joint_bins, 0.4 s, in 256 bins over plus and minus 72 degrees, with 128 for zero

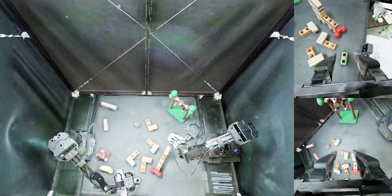R joints 21 -10 9 -35 101 145, 11 -170 275, 58 4 -81, -47 -80 -38, 49. L joints -45 11 24 60 46 -102, -215 67 97, 18 -70 -69, -96 -27 1, 51. Camera -223 8 1241, 45 -1 -89, 1 -100 2

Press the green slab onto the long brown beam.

128 128 128 128 128 128 211 124 125 145 145 115 114 211
